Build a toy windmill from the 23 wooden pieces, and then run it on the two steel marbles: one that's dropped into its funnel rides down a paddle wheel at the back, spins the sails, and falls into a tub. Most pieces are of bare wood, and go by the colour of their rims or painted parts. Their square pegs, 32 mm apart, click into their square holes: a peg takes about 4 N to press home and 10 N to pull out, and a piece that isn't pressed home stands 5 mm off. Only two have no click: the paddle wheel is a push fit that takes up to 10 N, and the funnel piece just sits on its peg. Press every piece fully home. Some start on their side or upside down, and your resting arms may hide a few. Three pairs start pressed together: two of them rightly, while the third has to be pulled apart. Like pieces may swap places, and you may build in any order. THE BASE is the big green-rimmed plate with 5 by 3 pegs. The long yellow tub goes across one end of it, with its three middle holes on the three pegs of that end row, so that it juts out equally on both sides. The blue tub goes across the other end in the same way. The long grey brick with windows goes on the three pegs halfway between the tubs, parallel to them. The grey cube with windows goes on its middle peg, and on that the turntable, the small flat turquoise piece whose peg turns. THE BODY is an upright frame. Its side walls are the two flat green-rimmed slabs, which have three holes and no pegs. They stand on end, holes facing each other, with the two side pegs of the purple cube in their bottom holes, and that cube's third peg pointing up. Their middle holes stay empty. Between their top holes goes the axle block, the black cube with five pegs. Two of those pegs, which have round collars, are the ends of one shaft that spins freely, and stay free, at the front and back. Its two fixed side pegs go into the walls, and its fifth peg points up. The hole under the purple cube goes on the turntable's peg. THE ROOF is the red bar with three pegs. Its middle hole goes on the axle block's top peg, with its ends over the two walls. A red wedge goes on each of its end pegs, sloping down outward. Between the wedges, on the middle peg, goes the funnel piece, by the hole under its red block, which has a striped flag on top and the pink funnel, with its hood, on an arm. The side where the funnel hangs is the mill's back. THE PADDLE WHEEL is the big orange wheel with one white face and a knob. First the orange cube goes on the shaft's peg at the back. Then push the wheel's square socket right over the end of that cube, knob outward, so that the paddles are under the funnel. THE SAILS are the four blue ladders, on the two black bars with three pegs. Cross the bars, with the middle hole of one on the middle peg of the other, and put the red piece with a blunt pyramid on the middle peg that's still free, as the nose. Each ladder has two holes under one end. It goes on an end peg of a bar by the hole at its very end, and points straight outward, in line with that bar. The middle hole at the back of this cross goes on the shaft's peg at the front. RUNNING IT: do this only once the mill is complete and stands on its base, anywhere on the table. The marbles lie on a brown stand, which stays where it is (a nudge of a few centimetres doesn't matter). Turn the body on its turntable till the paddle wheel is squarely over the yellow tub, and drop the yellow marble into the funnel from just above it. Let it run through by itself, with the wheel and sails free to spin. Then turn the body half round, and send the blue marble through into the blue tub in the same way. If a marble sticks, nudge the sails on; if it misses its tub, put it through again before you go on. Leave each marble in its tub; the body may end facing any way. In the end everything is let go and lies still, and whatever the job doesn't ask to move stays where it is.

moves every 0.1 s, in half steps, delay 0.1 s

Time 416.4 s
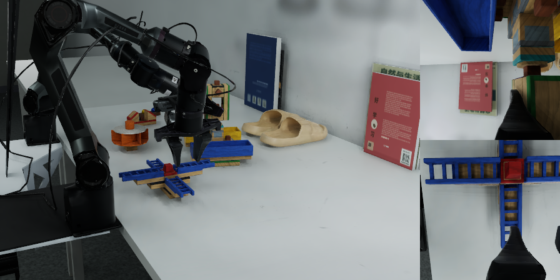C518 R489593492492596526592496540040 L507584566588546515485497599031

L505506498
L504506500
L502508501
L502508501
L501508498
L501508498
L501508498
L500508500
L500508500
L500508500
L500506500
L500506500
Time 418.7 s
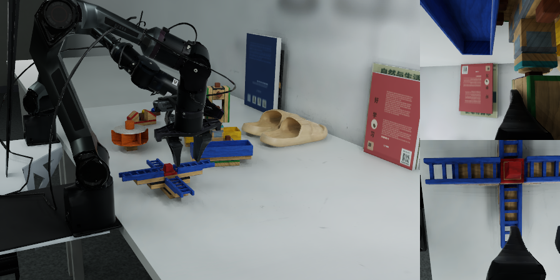C518 R489593492492596526592496540040 L507586566587546514485497599031

L483582494500504518490
L483574494501504516490
L483568494501502516490
L492528498499500506490
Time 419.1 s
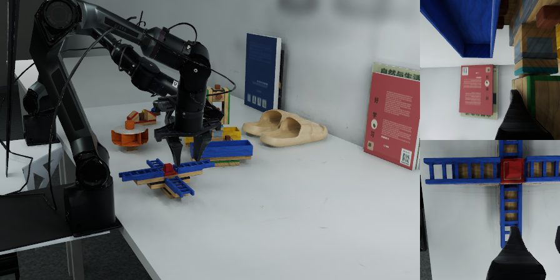C518 R489593492492596526592496540040 L507587566587546514486497599031

L501488503502500496490
L501492503
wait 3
L500500500500500500514
L500500500500500500508
L500500500500500500506
hold
hold
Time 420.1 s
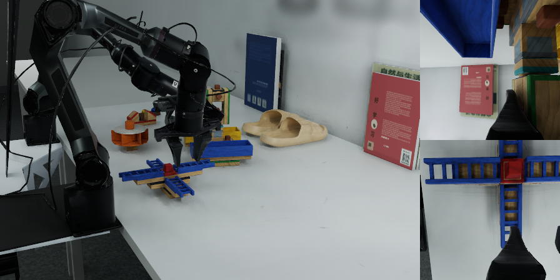C518 R489593492492596526592496540040 L507587566588546514486497599039

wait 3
L484492497
L470484494
L447468490
L433458482
L447468485
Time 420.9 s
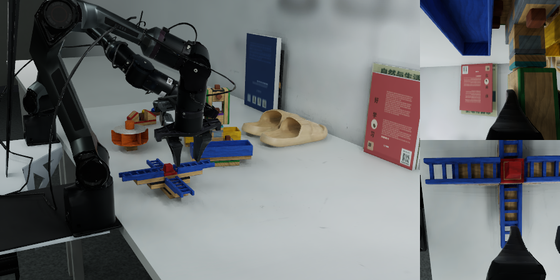C518 R489593492492596526592496540040 L501583565588546514486496599039

L443472499492496503500
L434474512487490505500
L438478512487490505500
L451490527479484505500
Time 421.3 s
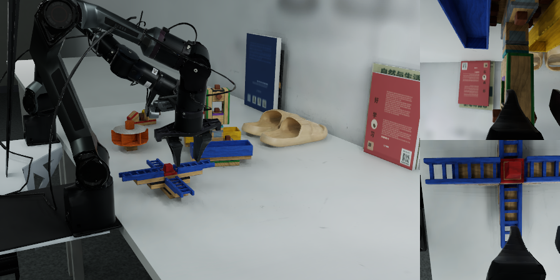C518 R489593492492596526592496540040 L491578566587547515482501598039

L461504543472478506500
L467512557463472506509
L474514563459468506509
L478516558457468506505
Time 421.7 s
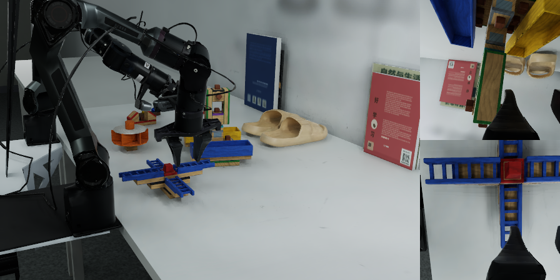C518 R489593492492596526592496540040 L486579575583552520468514594047

L481516553456470503500
L481516548456470503500
L479516548455470500500
L478516545455470500500
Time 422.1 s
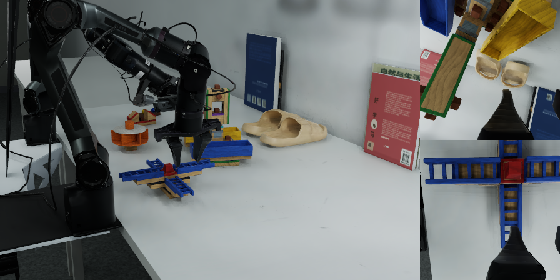C518 R489593492492596526592496540040 L482581585578558524451532581047

L478514545456468498500
L478512540456468498500
L478510540456468498500
L477510538457468497500
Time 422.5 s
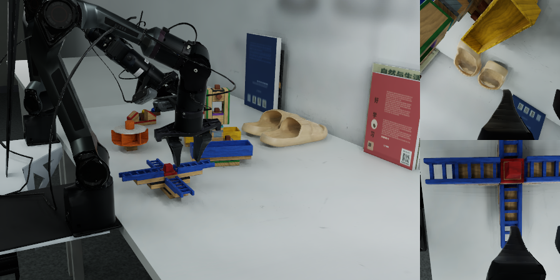C518 R489593492492596526592496540040 L478583593574563526438547563047

L476508535457466497500
L476508535458466495500
L477506533459466493500
L476504531457466492500
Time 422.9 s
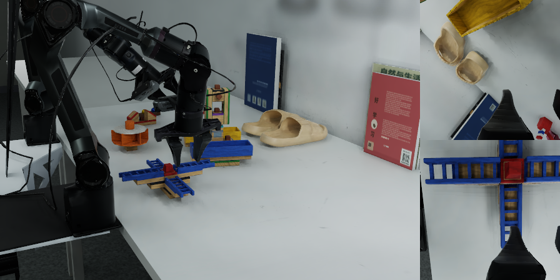C518 R489593492492596526592496540040 L475584600570566527430557542047

L477502529458466490500
L486500515468478493500
L488500512472480493500
L489500513472480493500
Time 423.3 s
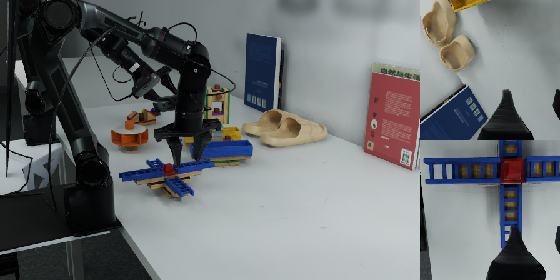C518 R489593492492596526592496540040 L471585606567569527426565517047

L489498513473480491500
L493498505479486492500
L495496502481488493500
L496496503481488493500
